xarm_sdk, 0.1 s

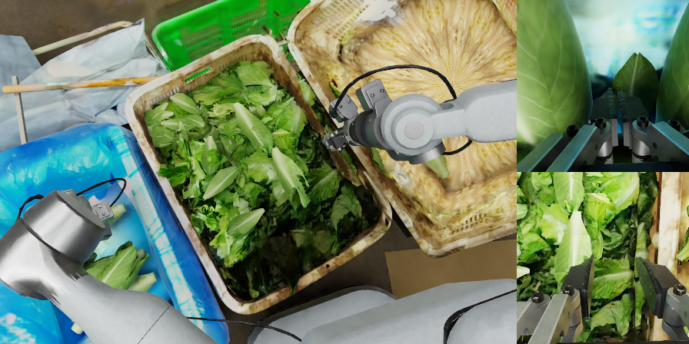R 441 -87 536, 35 12 -93, 25 -97 -3, 39. L 410 593 293, -7 35 -94, -98 -19 0, 3. Camera 155 176 1378, 29 -9 -95, -30 -95 0
right.set_servo_cartesian([440.8, -86.8, 535.6, -178.0, -21.9, 14.0])
right.set_gripper_position(329)
left.set_servo_cartesian([410.4, 593.2, 293.1, 180.0, 20.7, -79.2])
left.set_gripper_position(26)

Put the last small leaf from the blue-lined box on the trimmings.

right.set_servo_cartesian([440.8, -86.7, 535.5, -177.9, -21.9, 13.9])
right.set_gripper_position(336)
left.set_servo_cartesian([415.6, 562.1, 311.4, 179.9, 13.3, -79.2])
left.set_gripper_position(0)
